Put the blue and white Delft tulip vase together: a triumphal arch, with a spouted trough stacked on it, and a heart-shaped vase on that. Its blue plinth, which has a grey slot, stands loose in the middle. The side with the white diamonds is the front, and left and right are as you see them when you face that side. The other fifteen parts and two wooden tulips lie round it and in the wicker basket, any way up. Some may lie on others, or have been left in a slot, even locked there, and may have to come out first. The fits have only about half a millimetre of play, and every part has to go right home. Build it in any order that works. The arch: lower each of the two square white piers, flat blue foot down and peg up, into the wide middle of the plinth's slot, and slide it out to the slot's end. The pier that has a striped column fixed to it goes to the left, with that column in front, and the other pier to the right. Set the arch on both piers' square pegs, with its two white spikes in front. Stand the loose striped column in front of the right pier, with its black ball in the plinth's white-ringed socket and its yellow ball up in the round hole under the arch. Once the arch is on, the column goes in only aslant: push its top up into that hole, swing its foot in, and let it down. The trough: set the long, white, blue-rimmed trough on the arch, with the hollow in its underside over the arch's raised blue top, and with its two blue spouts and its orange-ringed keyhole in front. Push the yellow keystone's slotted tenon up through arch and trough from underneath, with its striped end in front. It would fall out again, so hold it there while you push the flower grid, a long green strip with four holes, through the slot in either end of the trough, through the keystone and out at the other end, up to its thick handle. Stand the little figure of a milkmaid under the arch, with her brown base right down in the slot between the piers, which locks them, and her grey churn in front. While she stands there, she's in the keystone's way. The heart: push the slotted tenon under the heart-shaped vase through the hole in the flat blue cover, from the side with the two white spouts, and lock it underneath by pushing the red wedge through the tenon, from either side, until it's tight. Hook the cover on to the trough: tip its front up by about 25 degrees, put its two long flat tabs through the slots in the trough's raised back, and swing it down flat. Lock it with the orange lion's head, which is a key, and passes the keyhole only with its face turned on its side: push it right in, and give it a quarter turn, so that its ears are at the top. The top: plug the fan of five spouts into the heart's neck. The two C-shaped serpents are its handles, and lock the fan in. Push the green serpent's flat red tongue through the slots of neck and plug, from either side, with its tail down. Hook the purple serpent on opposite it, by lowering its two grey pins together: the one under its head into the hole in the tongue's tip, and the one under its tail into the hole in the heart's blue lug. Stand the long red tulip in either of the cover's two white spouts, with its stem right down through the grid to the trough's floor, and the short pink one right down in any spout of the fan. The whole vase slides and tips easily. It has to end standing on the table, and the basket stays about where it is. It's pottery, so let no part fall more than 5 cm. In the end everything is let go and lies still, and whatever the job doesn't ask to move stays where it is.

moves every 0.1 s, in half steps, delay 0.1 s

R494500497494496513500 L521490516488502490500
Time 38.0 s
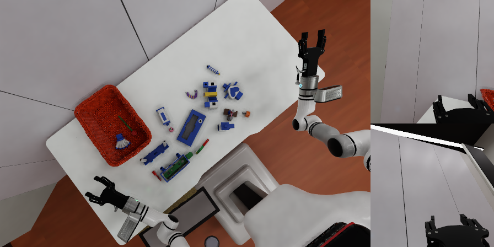C585 R606646338485455588595519525062e618634245 L411676204413489548549488587063e508640149

R489502496485492528500 L543478534477506480500
R489500496487494518500e461446593 L543476518483504483500e585510410
R482478499490492523500e466446577 L550470517481504480500e595506446
R482484499488492530500 L554476526478504474500
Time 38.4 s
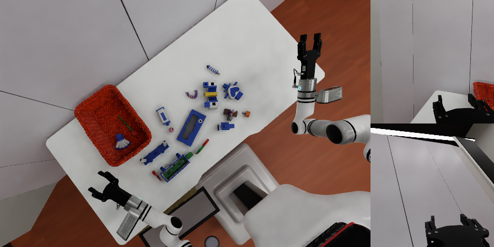C585 R605647337488461591590535527062e614629255 L416673210414503550550496586063e520642137

R488494500493494517500 L537486519489502482500
R488494500491494517500 L546492529499508486500
R494498499491496515500 L528496515490504486500
R488494500493494519500 L533486522488500477500
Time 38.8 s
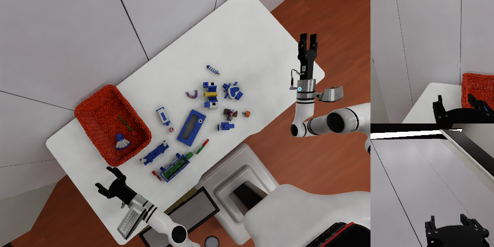C585 R603647336489466594582551527062e610623262 L425670215417517553554502584063e531642136

R492498499493496515500 L522492514490498478500e399476429
R488496498491494517500 L549512531475508467500e369466438
R487498496487490528500 L562516538466512465500e368464474
R484494497486490532500 L564496542468514472500e388472514
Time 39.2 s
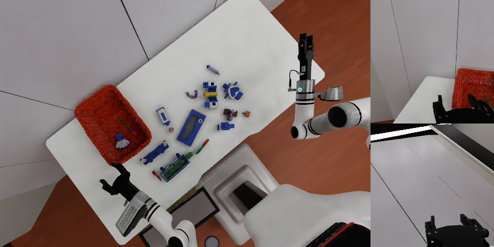C585 R601647335490472596572564526062e609619265 L431669219421534550554503584063e517639129

R484496497484490532500 L559484543474514477500
R484496497484490532500 L561486533476512477500
R484496497484490532500 L568488529478514476500
R490494498491494519500 L543490520488510486500
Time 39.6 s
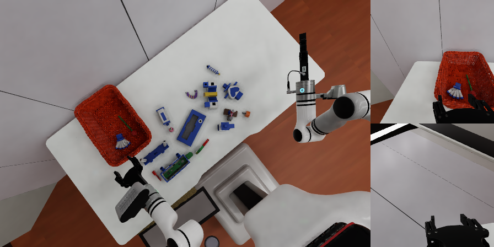C585 R598647334488482598552583522062e608613269 L445668225434559547563508577063e500635135

R492494499493496517500 L543490510490508488500
R489498496489494525500 L562500497481510482500
R490496498490494521500 L556496506486510485500
R490496498490494521500 L556496504486510485500
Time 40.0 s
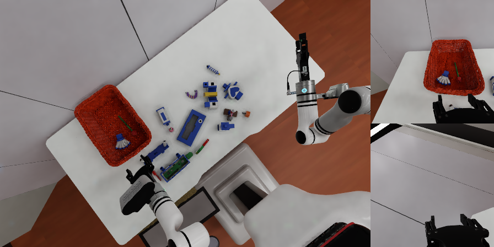C585 R596647333487487598537591517062e609610272 L455668226445571543569509572063e494633144

R488496498488492524500 L567498498483512481500
R490496498491494519500 L562496503487512483500
R492496499490494521500 L561498501486512485500
R489500496487494526500 L569500498485512481500
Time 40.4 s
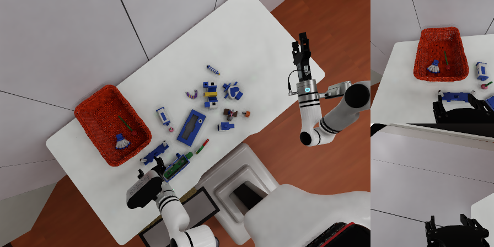C585 R594647333484493598521597510062e610606274 L467668224457582538575508566063e491631153

R490498498490496521500 L561500501489512484500
R488498498490496521500 L563500501487512483500e483478536
R489498496488496524500 L570502496483512481500e480474541
R491498496490496521500 L553498497486514485500
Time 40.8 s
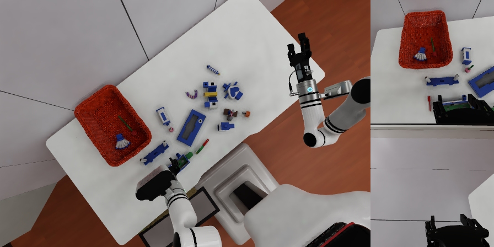C585 R592647332481499598504600502062e612604276 L482669224472591532580504559063e490628161

R490498498490500521500 L555500498489512484500
R489500496485502526500 L568504494485512481500
R488498498488500522500e519488507 L562502497487512483500e483472527
R488496498488502522500e521488506 L532500502494506491500e470468507
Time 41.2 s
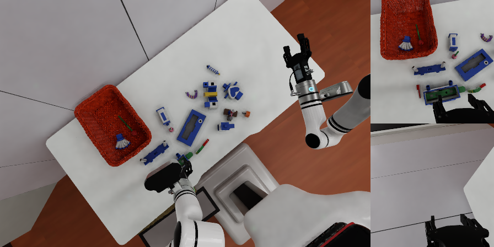C585 R589647331481504598487599493062e613601277 L495670222487596524585499552063e489626168

R493500495483506529500 L498496502
R489500494482506533500 L494498499
R487500496482506531500
R487500496480508531500 Le471472491
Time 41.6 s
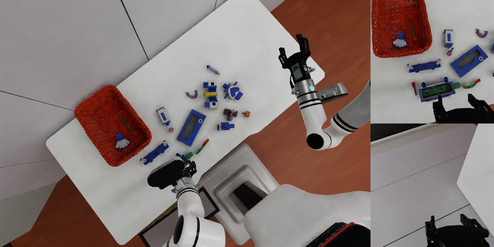C585 R587647329482512598465592482062e617598279 L496669222489597523586498551063e486622169

R487500496480508533500 Le466466488
R485498495482508533500 L491496503
R487498494482508531500e528490503 L496498501
R489500494482506531500e532492502 Le481478494
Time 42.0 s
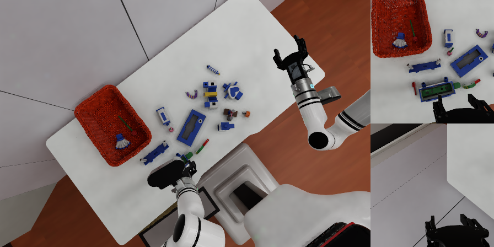C585 R583647328484522596442577472062e619594280 L496669222489597523586498551063e482618167

R491502494480508531500 Le477472494
R489500494480508531500 L493496503
R489500494482508531500 L498496502
R491502494482508531500
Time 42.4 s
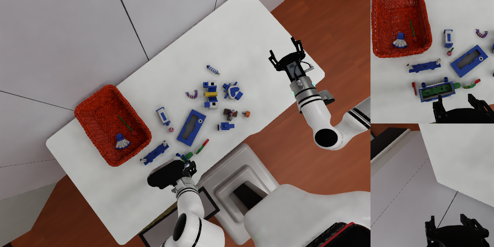C585 R580647327482532593424556467062e625592280 L496669222489597523586498551063e479614167

R487502494480506533500 Le485480495
R489502494483508529500 Le483476495
R493500495483508527500 L494498501
R495502495489504518500
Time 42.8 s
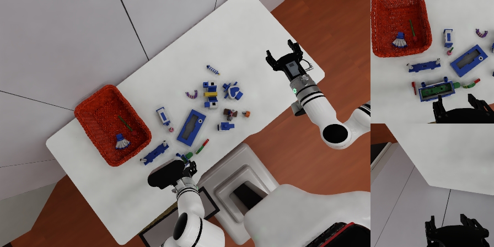C585 R577648325479540589412531465062e629590280 L496669222489597523586498551063e477612166

R499500496489508516500
R492502490484510523500
R493502493489508518500 Le491484496
R500502498497504508500 Le491484496
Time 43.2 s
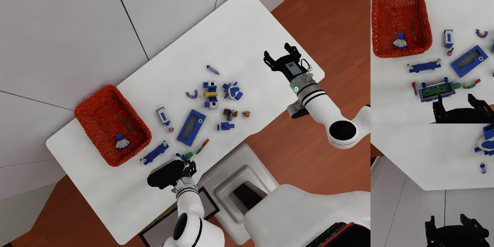C585 R575648324477545587406514468062e632589280 L496670222489597522586498551063e477611166

L497496504
hold
hold
hold
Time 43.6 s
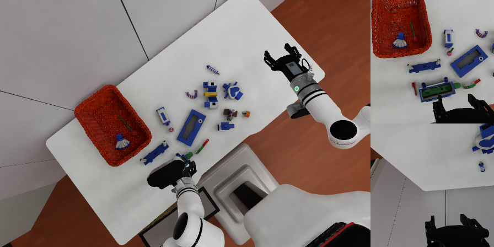C585 R575648324477545586406512469062e633589280 L496669222489597523586498551063e476610166

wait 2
R497502493492508511500
R494502487484516523500
R491504482481518527500
R495506481479520525500
R496506477479522525500
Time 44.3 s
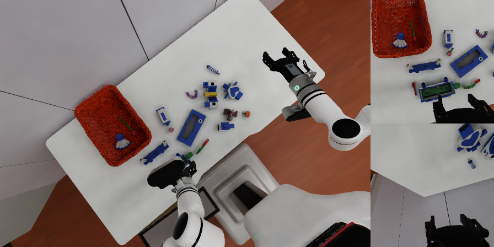C585 R574648321479551584402493480062e633591280 L496669222489597523586498551063e476610166

R496506477481522525500
R496508477480522523500 Le492488497
R496508479480522523500 Le492488497
R494506479482522523500 L496498501
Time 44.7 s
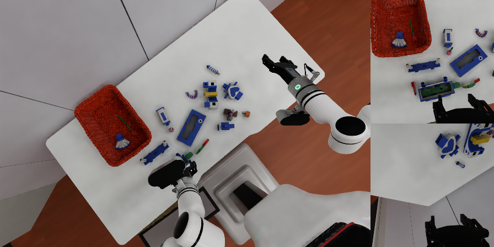C585 R573649317483559579404473499062e631594279 L497670222490597522586498551063e475609166

R496506477482522523500
R496506477479522525500
R496508477479522525500
R496508477480522523500
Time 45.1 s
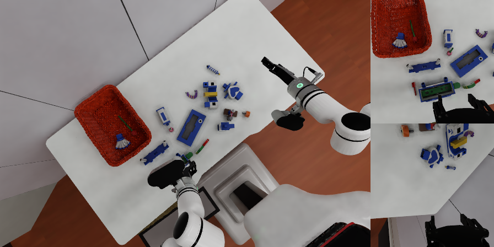C585 R572650312484567572412457520062e631597278 L496669222489597523586498551063e475608166

R496506477480522523500
R496506479482522523500
R496506477482522523500
R494508477479522525500
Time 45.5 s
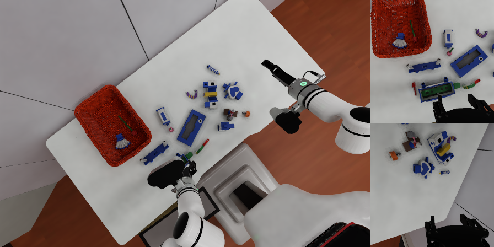C585 R571651308483574565426446541062e631600277 L496669222489597523586498551063e475608166

R494508477480522523500
R496508477480524521500
R496510477482526521500
R496512477483528517500
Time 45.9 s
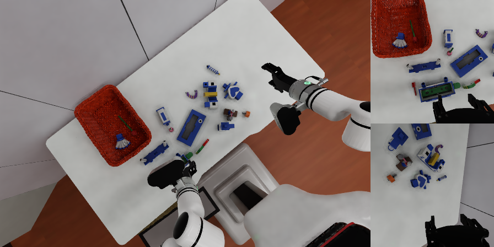C585 R570653303480579558445442561062e631605275 L496669222489597523586498551063e475608166

R494514477481528515500
R492514478481530515500
R494514477481530513500e475500504
R492514476482530511500e474494508
